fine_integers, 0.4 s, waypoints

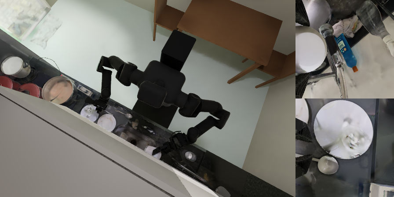R 305 -435 64, 18 -30 -94, -98 -16 -14, 28. L 407 193 239, 80 -43 -42, 11 -58 80, 90. Camera 280 71 1357, -22 -12 -97, -47 88 0
30527,-43472,6445,22589,-19564,5145,2761,40735,19285,23924,20548,6318,9609,8963

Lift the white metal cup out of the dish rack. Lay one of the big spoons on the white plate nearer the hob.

29432,-43431,5374,22503,-20146,3021,2800,38435,8090,16845,17408,7591,5751,4978
